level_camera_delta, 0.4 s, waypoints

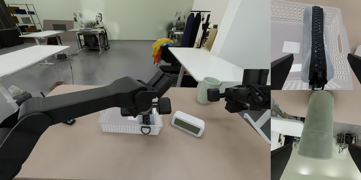R 440 329 488, 4 47 88, -99 13 -3, 86. L 53 348 364, 17 76 63, 98 -16 -7, 86. Camera 468, 1 56 83, 100 -1 0

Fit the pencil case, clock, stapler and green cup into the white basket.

R502505503501505510500 L491471494500500499501
